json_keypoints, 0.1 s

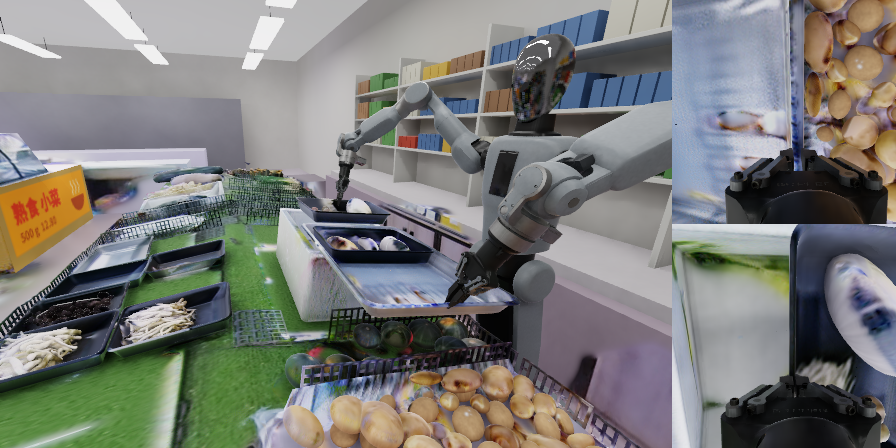R 458 -536 256, 31 32 -90, -3 94 33, 3. L 502 303 231, 30 -35 -89, 12 94 -33, 10. Camera 929 792 593, -31 -90 -29, -95 33 0
{"right": {"points": [421.1, -574.3, 363.9, 458.3, -546.9, 252.6, 457.6, -525.2, 260.0]}, "left": {"points": [465.5, 344.7, 337.0, 503.7, 316.5, 225.7, 500.1, 288.5, 235.6]}}

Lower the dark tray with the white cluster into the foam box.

{"right": {"points": [424.1, -578.5, 362.3, 461.9, -548.8, 251.9, 461.2, -529.9, 258.5]}, "left": {"points": [465.8, 344.8, 337.1, 503.2, 312.0, 227.5, 500.8, 293.3, 234.1]}}
